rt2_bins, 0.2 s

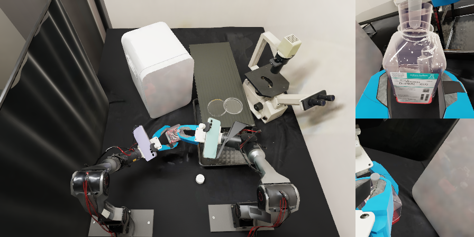R 330 -8 212, 40 87 -29, 89 -29 36, 10. L 365 25 105, 52 -78 -34, -84 -41 -35, 79. Camera -93 9 1052, 51 -1 -86, -4 -100 -1

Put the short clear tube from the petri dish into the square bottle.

0 128 128 128 128 128 128 193 128 128 128 128 128 128 185
